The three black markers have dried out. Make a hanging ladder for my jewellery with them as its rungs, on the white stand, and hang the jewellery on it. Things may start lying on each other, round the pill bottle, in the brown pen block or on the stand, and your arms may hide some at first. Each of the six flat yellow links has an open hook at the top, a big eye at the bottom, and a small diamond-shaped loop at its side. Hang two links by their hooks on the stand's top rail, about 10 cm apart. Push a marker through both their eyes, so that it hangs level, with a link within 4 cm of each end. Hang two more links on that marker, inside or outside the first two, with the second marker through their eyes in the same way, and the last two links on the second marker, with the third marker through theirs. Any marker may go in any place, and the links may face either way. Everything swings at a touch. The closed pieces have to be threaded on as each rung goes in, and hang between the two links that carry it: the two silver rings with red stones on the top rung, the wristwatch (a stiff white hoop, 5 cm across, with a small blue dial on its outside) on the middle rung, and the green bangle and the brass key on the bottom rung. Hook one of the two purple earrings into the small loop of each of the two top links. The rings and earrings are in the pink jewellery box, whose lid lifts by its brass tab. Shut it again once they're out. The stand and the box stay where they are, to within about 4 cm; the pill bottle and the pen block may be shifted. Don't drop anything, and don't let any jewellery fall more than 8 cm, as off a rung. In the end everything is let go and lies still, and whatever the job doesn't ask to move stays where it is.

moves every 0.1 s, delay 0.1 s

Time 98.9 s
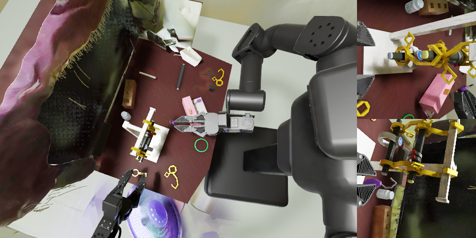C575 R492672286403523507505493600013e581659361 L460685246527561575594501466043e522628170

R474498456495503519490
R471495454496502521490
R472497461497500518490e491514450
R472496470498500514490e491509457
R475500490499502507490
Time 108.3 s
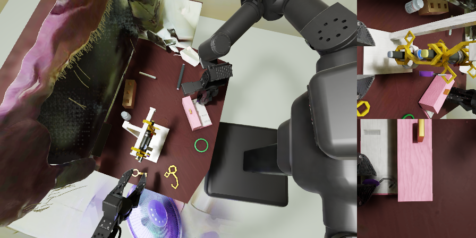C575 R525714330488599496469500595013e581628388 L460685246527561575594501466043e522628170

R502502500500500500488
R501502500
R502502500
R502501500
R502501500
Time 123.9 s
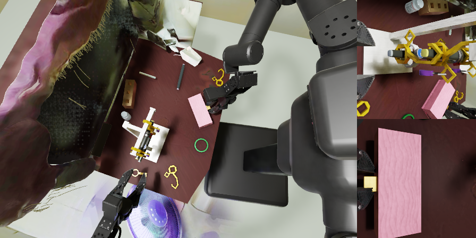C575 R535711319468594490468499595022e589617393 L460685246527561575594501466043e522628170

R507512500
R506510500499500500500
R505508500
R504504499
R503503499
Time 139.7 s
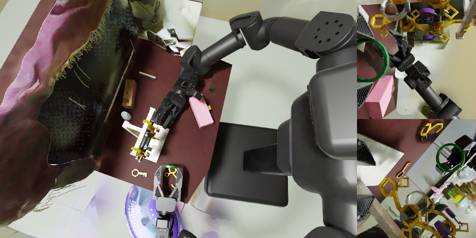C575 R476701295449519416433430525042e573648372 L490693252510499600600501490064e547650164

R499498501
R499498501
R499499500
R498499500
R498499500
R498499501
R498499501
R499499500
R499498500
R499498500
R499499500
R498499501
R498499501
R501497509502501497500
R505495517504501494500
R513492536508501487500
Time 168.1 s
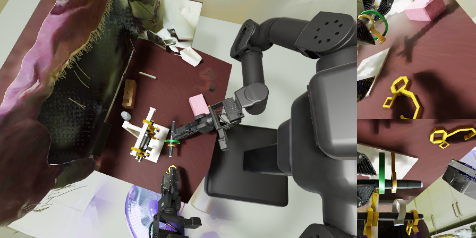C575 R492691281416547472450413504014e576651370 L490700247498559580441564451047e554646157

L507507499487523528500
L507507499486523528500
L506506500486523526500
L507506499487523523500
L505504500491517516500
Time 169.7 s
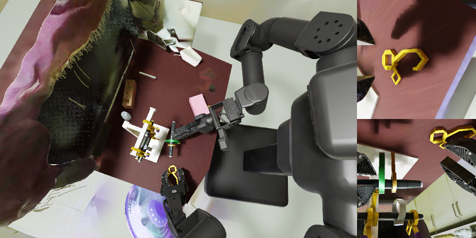C575 R492691281416547472450413504014e576651370 L492708246490580560401499486047e552637151

L499519507
L499516505
L499513504
L499508502
L500505502
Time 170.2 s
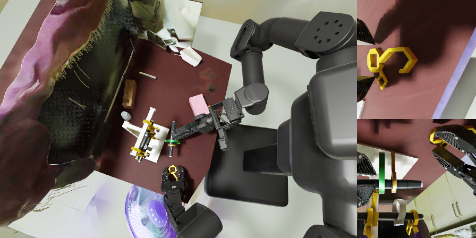C575 R492691281416547472450413504014e576651370 L492716249491580560401499486047e552641154

L499503501500500500460
L499501501500500500460
L499500500500500500462
L500500500500500500466
L500500500500500500466
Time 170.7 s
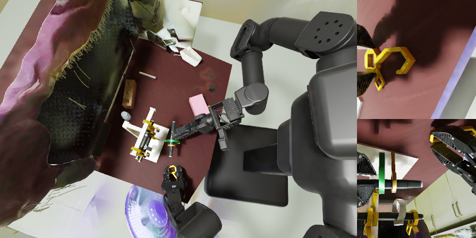C575 R492691281416547472450413504014e576651370 L491717249491580560401499486035e551642154

L500500500500500500466
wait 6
L500496500
L500491500
L498483500501497497490
L495477499502494494490
L488479497503486488490
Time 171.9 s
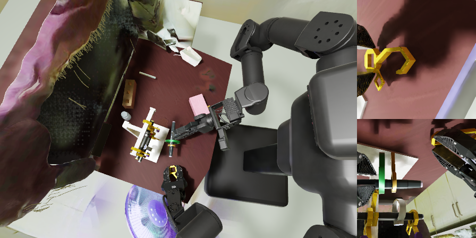C575 R492691281416547472450413504014e576652370 L491712249492580560402504481035e550642155

L483483496505480482490
Re506503499 L478487494505475478490
Re507504499 L475489492505473476490
R502502501 L475489493506473476490
L475490493505474476490e480510527
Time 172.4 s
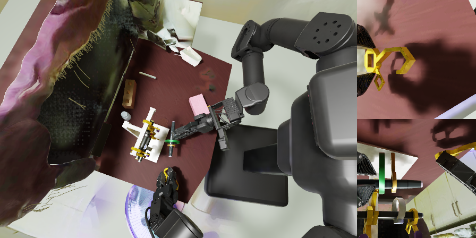C575 R492690281416546472451413504014e577652370 L485707246498577564423539449035e545647162

L478491494504477477490e478506526
L479491493503479479490
L482492496504479479490
L481494493503479479490
L482496492502479478490
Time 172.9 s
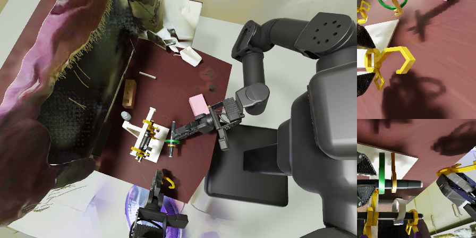C575 R492690281416546472451413504014e578653370 L476703243502573568470565430035e535648173

L483498493502479476490
R497498496499501500490e504507494 L482500493502479475490e483480499
R495497491498501502490e502511489 L483501491501479474490e486481497
R491495479497503504490 L483504486498478472490
R486492472497504506490 L484505489499477471490
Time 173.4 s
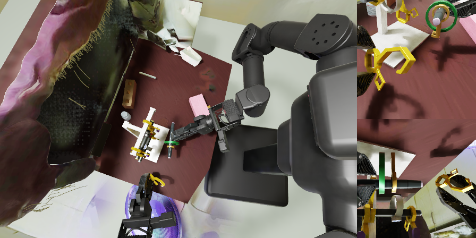C575 R491689279415544473452412507014e578655366 L467700240506568573528569433035e528642175

R484489463496504508490 L483504491499477470490
R481489464496505509490 L484504491499478469490
R480494463497505510490e500524449 L483502493500478469490
R479497465498506511490e507523446 L482502493499478470490
R478510474500508512490 L483501493499479471490
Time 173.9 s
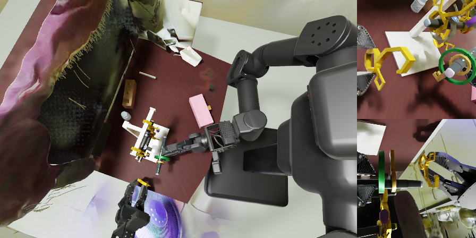C575 R481683262406528478469406516014e574665346 L458702235512564576583536457035e526642178

R476517480501509513490 L483499495499481472490
R478529493503509512490 L487499497500486480490
R481534502505508511490 L490498499500491488490
R482533511505506507490 L496499499500496494490
R483525512504504505490 L498498501
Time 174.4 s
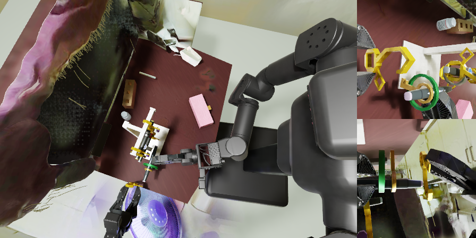C575 R470693257400506492493401514014e579672325 L452703233515560579598502480035e523641181

R483512513502502503490
R484508512
R487501509
R491499508e489496506
R496499503e491497505
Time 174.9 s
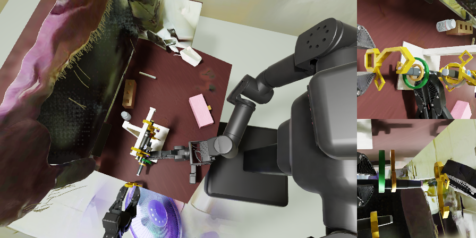C575 R463699262400503495496401512014e577671323 L451702233515560579598501481035e523640181

R497496499
R499498497
R500499498
R500499498
hold
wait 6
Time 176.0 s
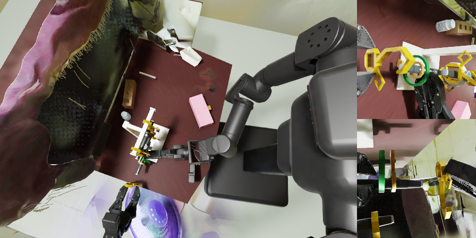C575 R463699263400503495497401512014e575671324 L451702233515560579598501481035e523640181

R501500501 L501499502
R502500502 L503498505499501499490
R503501505500499499490 L504499506
R505502506501498499490 L504499506499501499490
R504503506 L504500505500501498490
R503502503 L504499506
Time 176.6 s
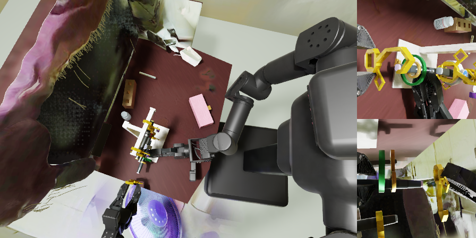C575 R464699264400503493496401511014e576671328 L453701236517560578598499479035e524641180

R503501506 L503499507499501498490
R504502510e499498513 L504499506
R504502511e499498513 L504499506499502499490
R503500508 L504499506
R502499505 L503499507500501499490
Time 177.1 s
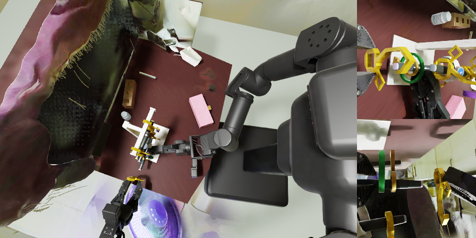C575 R465699268400503493496401511014e576670331 L455700239520560577597496478035e524641180

R502498504 L503499506500501499490
R503500503 L504500506499501498490
R504503502 L504499507
R503504503 L504498508500501499490
R500504504 L504499507500501499490e498496498
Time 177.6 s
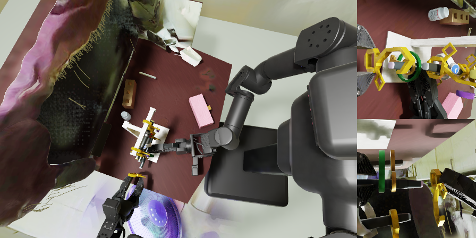C575 R466699269400503493496401511014e576670333 L456700242523560577597494476035e524641180

R498502505 L504500506499501498490e497495499
R498500506 L503499504
R500499505 L503498506499502499490
R502499504e497498507 L503499506
R502499503e496498506 L502500504
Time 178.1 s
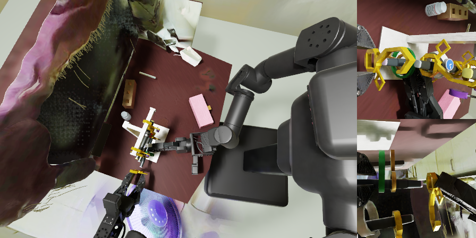C575 R466700270400503493496401511014e577670334 L458699245526560576596491474035e523640180

R501499504 L502500503500500499490
R502501506 L503500503
R502502506 L503500504500501499490
R501501503 L501500502
hold
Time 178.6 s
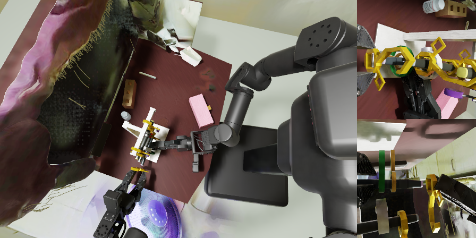C575 R467700272400503493496401511014e576669336 L459698247528559576596489473035e523640181

hold
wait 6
L500500501
R500501499 L500501502499501499490
L501501504
L500500506500501499490
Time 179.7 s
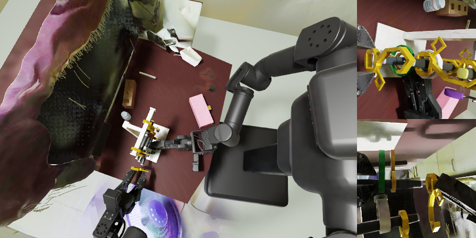C575 R467700272400503493496401511014e576669336 L459699248529560575595489472035e522640181

L500500505
L501500505
L502500505
L502501507500500501490
L503502508
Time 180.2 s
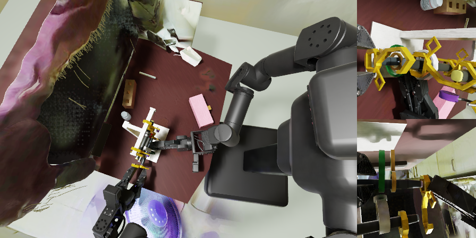C575 R467700272400503493496401511014e576669336 L460699250530559575595488472035e522640183

L503502509500500501490
L503502509500500502490
L503502509
L504502509
L503501508501500501490
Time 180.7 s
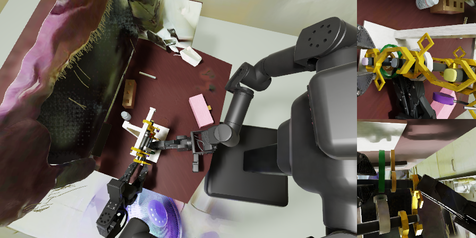C575 R467700272400503493496401511014e576669336 L461699255528560575595490471035e523641182

Re496498503 L502501505
Re495498503 L502501504
L501500504
R500500501501500500490 L500501503500500502490
R500501501502501499490 L499502501501500503490
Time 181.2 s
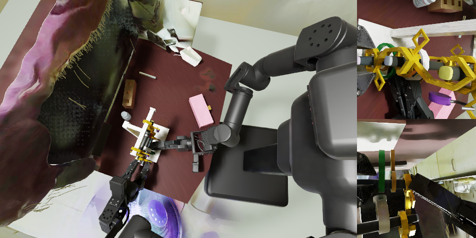C575 R467700272400503493496401511014e575669336 L462700257528560575595492471035e524642182

R500502501505503498490 L498504500501500505490
R500503499506504497490 L497506500502499506490
R500503498505502498490 L498505500502499505490
R499502499504501499490 L499504500501500503490
hold
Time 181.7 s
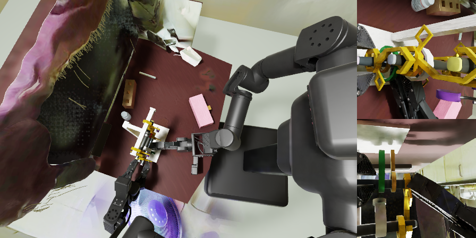C575 R467701272400506498494400503014e573669333 L461702258523560576596501471035e525643181

hold
hold
hold
R500501500500500500514 L500500500500499500514
R500501500500500500512 L500500500500499500510
R500500500500500500510 L500500500500500500509
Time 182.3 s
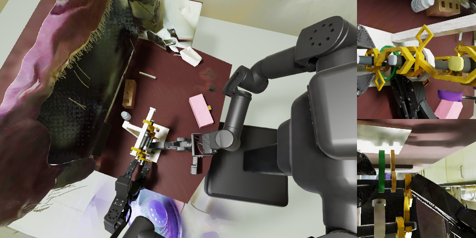C575 R466701272400507498493400503018e572669333 L461702258522560576596501471038e525643181

hold
hold
hold
hold
R503500499500500499500 L500499498
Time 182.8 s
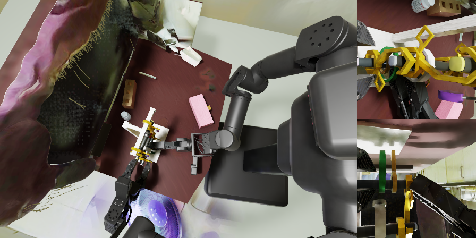C575 R466701272400507498493400503024e573669333 L461702258522560576596501471043e525643181

R505500498 L499499496
R511498495498500497500 L497499488
R516498494497500495500 L494499481
R524495490497500492500 L492499473
R529494489497500491500 L492498470
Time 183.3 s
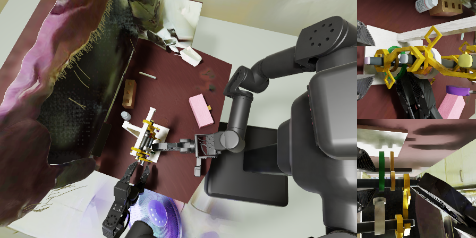C575 R471701271401513499487401505024e573669333 L460702252523560576596501470043e525643181

R523491488496499494500 L493498475
R516494492497499495500 L495498484
R507497497 L498499493
R502497498e506502499 L499499497
Re507503499
